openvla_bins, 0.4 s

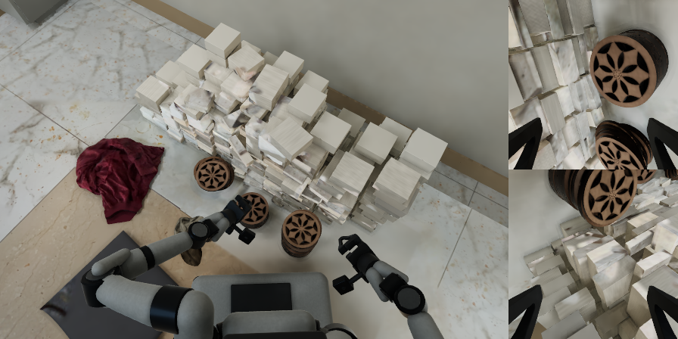R 286 238 993, -19 -16 97, -64 -72 -25, 88. L -44 150 1203, 44 -10 89, -57 73 37, 89. Camera 1382, 1 -41 -91

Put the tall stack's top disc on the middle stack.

128 128 128 128 128 128 255 142 135 121 125 130 139 254
